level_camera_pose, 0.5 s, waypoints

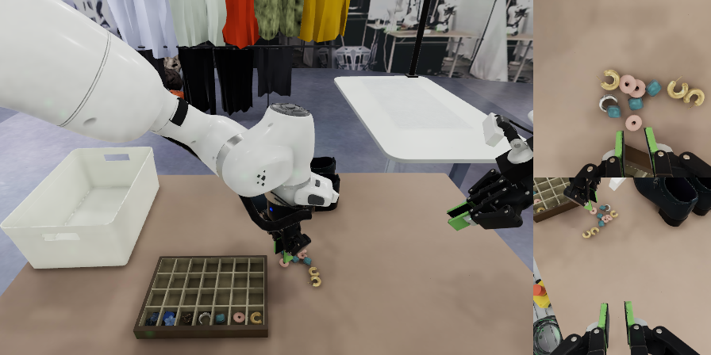R 343 370 405, -53 82 22, 38 0 92, 22. L 37 534 471, 0 100 -1, 60 0 -80, 29. Camera 577, 0 57 82, 100 0 0
R586592351447582522538500592022 L509633368500600499560500420029

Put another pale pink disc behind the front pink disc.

R586593351447582522539500592022 L510641368500600499560500420030
